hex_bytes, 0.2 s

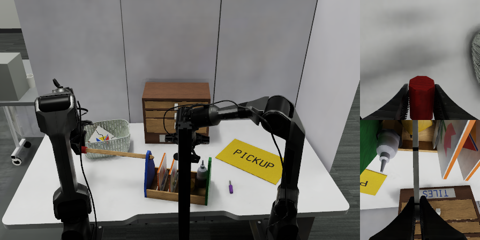R 27 683 899, 4 85 53, -100 0 8, 4. L -369 732 953, 8 100 -1, 18 -1 98, 25. Camera 870, 0 54 84, 100 0 0

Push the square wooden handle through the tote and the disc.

800800800800800800FFF7168088128287E67FDFFF
